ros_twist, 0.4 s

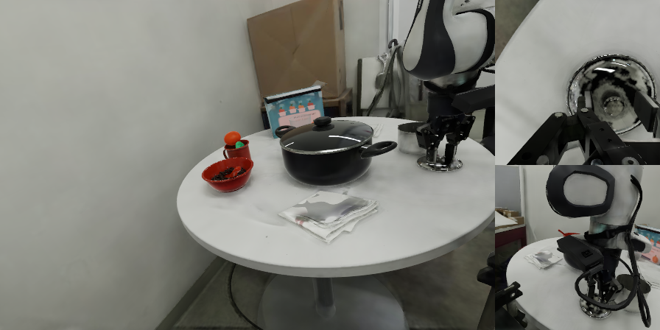R 379 -211 23, 0 0 -100, 47 88 0, 42. Camera 184 462 345, 79 -47 -40, -58 -79 -21

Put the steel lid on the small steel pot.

twist: {linear: {x: 0.001, y: 0.000, z: 0.001}, angular: {x: 0.00, y: 0.00, z: 0.00}}
gripper: {position: 0.002}
